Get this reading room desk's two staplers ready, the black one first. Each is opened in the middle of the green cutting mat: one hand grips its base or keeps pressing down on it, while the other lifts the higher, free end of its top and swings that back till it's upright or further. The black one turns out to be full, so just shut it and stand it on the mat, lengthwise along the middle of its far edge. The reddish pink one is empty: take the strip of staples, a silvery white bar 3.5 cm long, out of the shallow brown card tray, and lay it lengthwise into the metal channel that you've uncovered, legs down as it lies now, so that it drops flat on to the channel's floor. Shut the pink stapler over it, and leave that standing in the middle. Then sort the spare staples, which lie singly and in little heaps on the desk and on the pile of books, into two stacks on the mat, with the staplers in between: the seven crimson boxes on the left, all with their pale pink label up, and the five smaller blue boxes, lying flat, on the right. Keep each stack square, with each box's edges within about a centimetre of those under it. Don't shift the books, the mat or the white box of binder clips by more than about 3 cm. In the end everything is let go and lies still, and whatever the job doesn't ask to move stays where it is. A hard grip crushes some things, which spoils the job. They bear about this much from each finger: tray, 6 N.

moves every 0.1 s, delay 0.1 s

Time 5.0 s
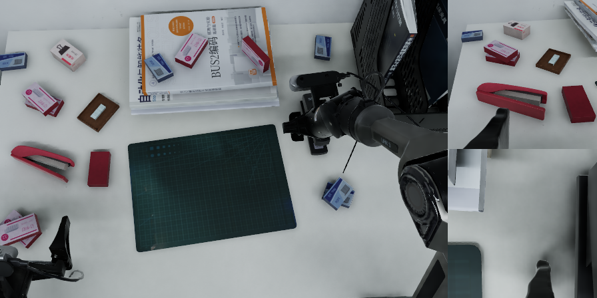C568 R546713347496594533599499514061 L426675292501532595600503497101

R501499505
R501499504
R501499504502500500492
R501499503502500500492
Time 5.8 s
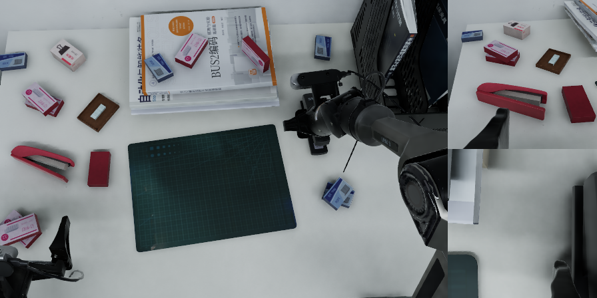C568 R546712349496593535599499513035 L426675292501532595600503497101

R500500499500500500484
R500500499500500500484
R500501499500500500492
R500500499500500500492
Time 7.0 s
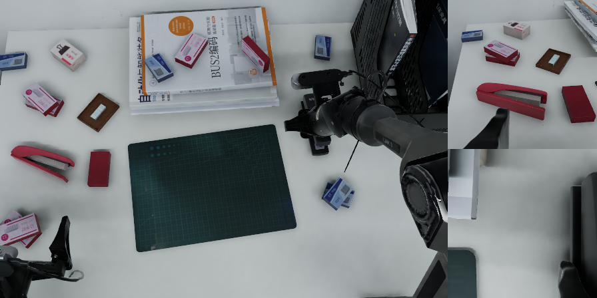C568 R547711348497594535599498514033 L426675292501532595600503497101

R490464476502489500490
R487470473502487500490
R484475472502485500490
R483477472502484501490
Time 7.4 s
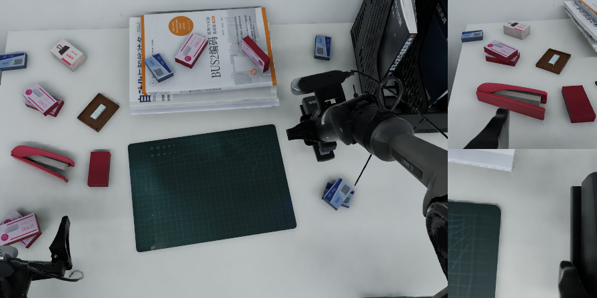C568 R545701340493593536597498525033 L426675292501532595600503497101

R480478472502483501490
R478479473503482501490
R476482474503480500490
R474483475503479500490
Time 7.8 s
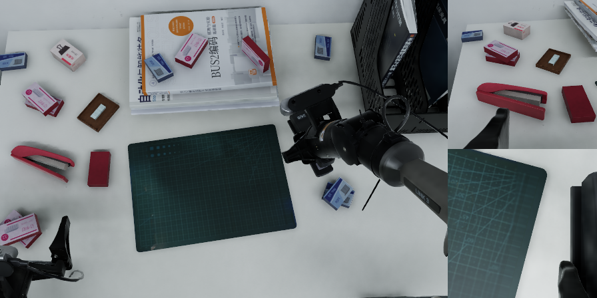C568 R539695331486593535590497543033 L426675292501532595600503497101

R471486477502478500490
R469488478501477501490
R467492480501476501490
R465494482500476500490
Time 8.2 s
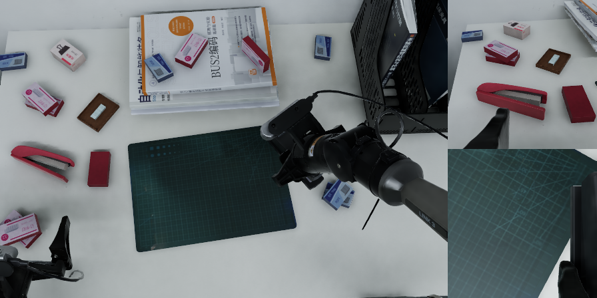C568 R529693322477592531575496566033 L426675292501532595600503497101

R463497486500476500490
R462500489499477500490
R461503494499478500490
R461506497498479500490
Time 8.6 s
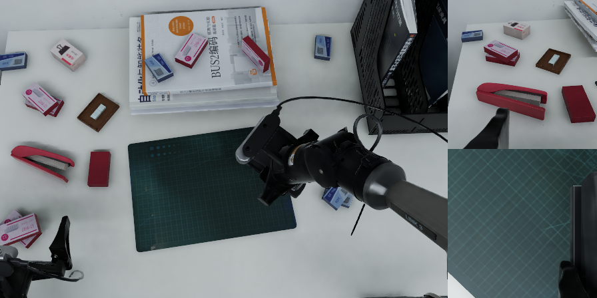C568 R520694317472593524557496582033 L426675292501532595600503497101

R461508499498480500490
R461509501498481500490
R462509502498483501490
R465509503498485501490
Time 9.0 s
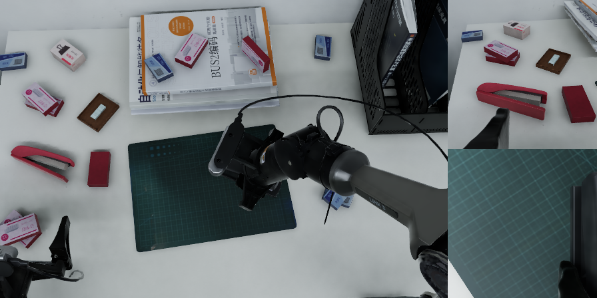C568 R508700317469594514536497593033 L426675292501532595600503497101

R473505503499489501490
R477504503499492502490
R480503503499493502490
R481502504499494502490
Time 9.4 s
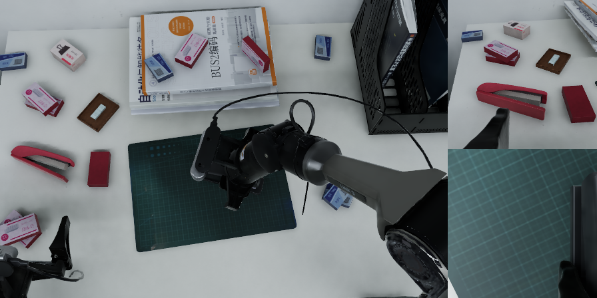C568 R502703317468594510527499596033 L426675292501532595600503497101

R482501503499495502490
R484499503500495502490
R485499502500496502490
R486499502500496502490
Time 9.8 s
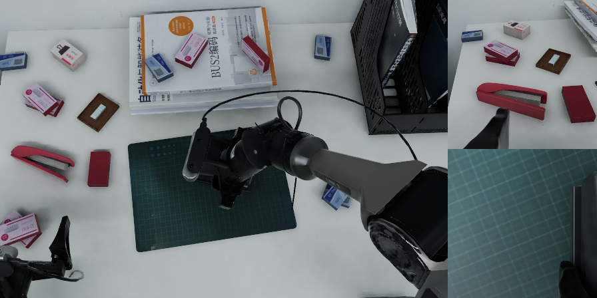C568 R498706318468594508522499598033 L426675292501532595600503497101

R486499503499496502490
R486498503499497502490
R489497502
R491495500
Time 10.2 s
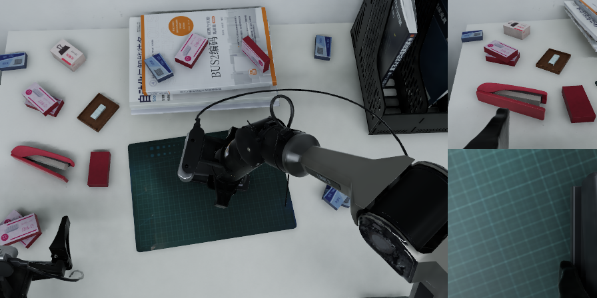C568 R496707319467594507519500598033 L426675292501532595600503497101

R493494500
R493494500
R493494500
R493494500
R494495500
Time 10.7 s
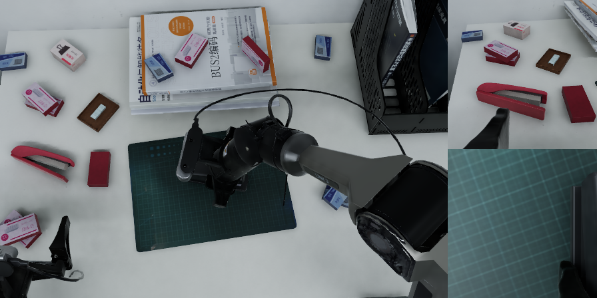C568 R495707319467594506519500598033 L426675292501532595600503497101

R497497500
R499499500
hold
hold
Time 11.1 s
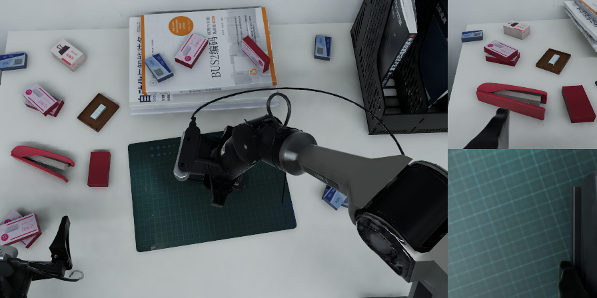C568 R494706319466594506518501598033 L426675292501532595600503497101

hold
R498503499501499500490
R497507497
R496509497
R497509498501499500490
R500510499
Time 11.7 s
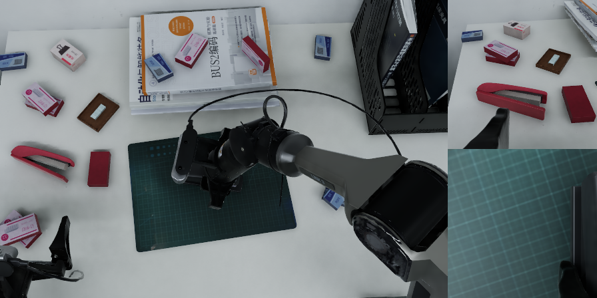C568 R493707318466594506517500599033 L426675292501532595600503497101

R501511499
R502510499
R502508499
R502507499
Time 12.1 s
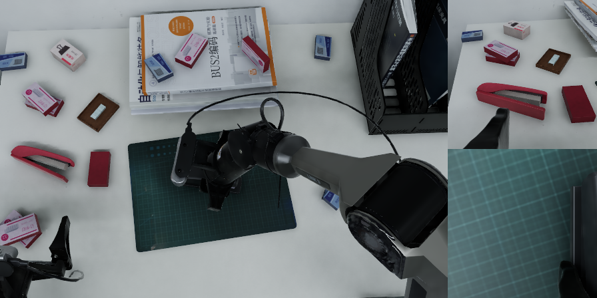C568 R493709318466594506516500599033 L426675292501532595600503497101

R502506499
R502506499
R502505499
R502504499
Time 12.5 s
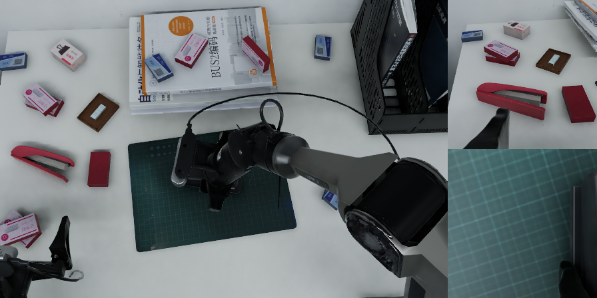C568 R492710318466594506516500599033 L426675292501532595600503497101

R502504499
R502504499
R502503499500500500528
R501502500500500500528
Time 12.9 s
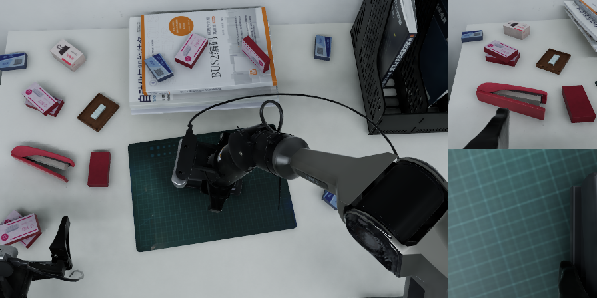C568 R493711318466594506516500599042 L426675292501532595600503497101

R501501500500500500518
R502502499
R502502499
hold
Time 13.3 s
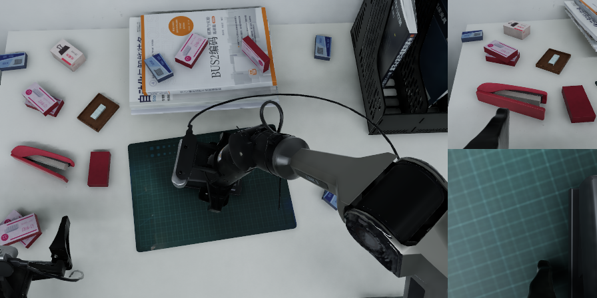C568 R493711318465594506516499599060 L426675292501532595600503497101

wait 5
R504490498 L506500502494505502500
R507480498 L511501503487510505500
R512467497504500499500 L516500505483513507494
R515458498509499499500 L517499506483514507494
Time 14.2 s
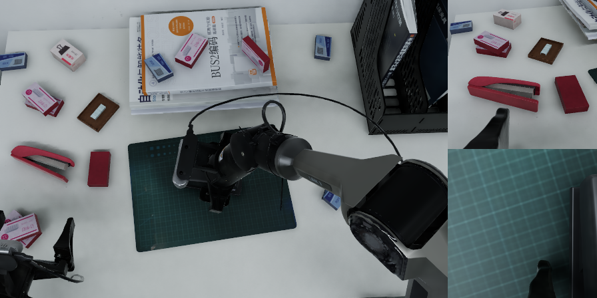C568 R493708317465593506516499599060 L429676292507541591599505490100

R513468499508499499500 L512500505488509505500
R511473500513499500500 L513502505488510505500
R511475499517498501500 L516504506486512506500
R511472501523497503500 L521504507485516507492
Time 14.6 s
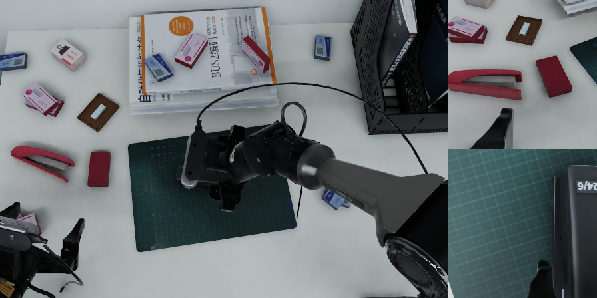C568 R499698316465592518514486598060 L434677294515558580596510476096

R510470504525497505500 L524504508485518508492
R510471506525497508500 L527505508485520507492
R511472506525497509500 L528505508485520507495
R512474505524495512500 L529506508486520507493
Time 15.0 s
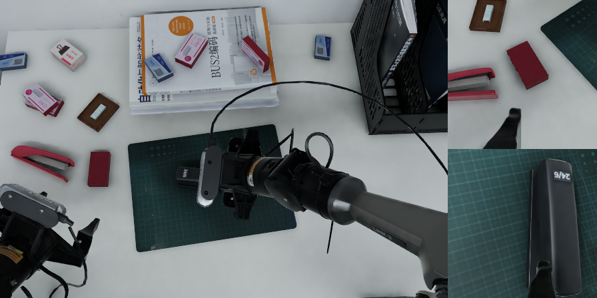C568 R503691317460584537512465593060 L441679296523571567589512456086

R511476504522494514500 L530506508487520507494
R510483501516492516500 L532507509488521507492
R511488499511492517500 L534507509489521506494
R510498494503492518500 L536508509489522506492
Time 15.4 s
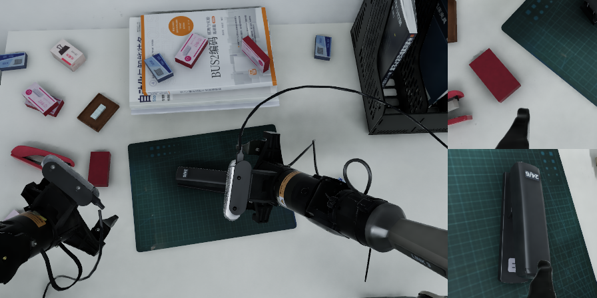C568 R509687317445567550513448584060 L451681300530583547574511433075

R509505491496492518500 L537508509490522505494
R509512491489493518500 L537508509491523504491
R509519491483494516500 L538508509492523503493
R508522492480495514500 L539507509493523502491
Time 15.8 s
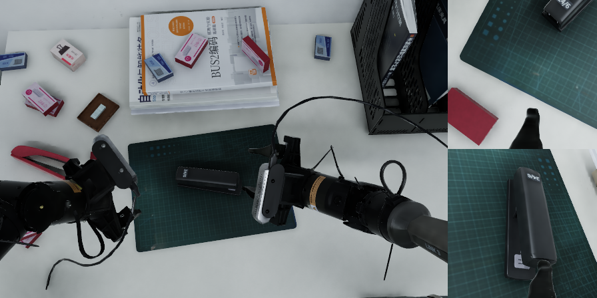C568 R513690316430559541517458589060 L463685304534589529554506416064

R507523492479495513500 L539508508493523502493
R506522494478496513500 L539508508494523501492
R505520497479497512500 L539508508495523500495
R503517498482497511500 L539507508496522498500
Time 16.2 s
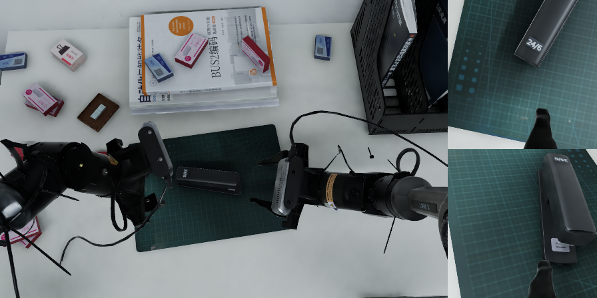C568 R516699313422558523517485597060 L475688308538591514531502405054

R503515498484497509500 L539507507497522497500
R501508500490498506500 L539507507497522496500
R500502501495499504500 L536507506498520496500
L527505503498515497500
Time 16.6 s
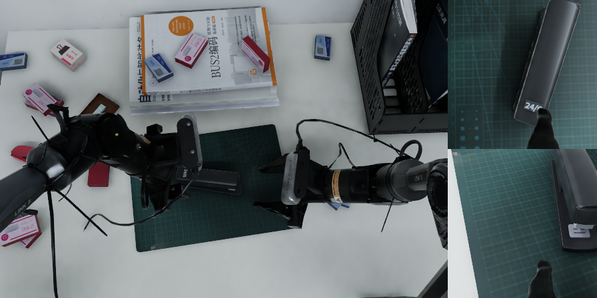C568 R517704312418555514516500599060 L486691313543590503508500400054

R499498502 L523503502498513497500
R500498502 L521502501498511497500
R500498503 L520502501499510497500
R500498502 L518502500499509497500
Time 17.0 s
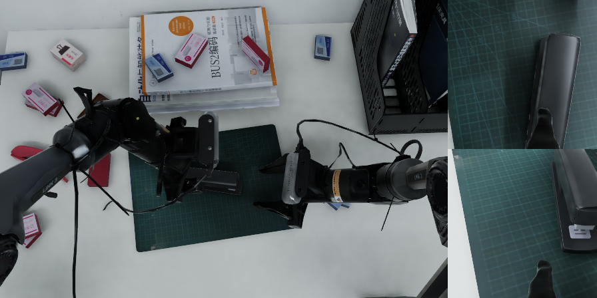C568 R517703313417554514517500599060 L492692315545589498496500400054

L515502499499508497500
L513501498498507497500
L512501498498506498500
L512501498498506498500
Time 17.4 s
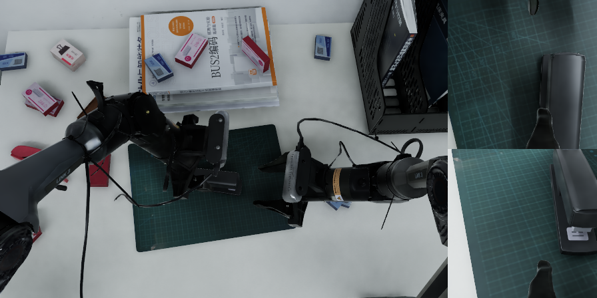C568 R517703313417554514516500599060 L495693316547588496490501401054

L512501499499506498500
L510500498499505498500
L508500497498503498500
L506499496498502498500
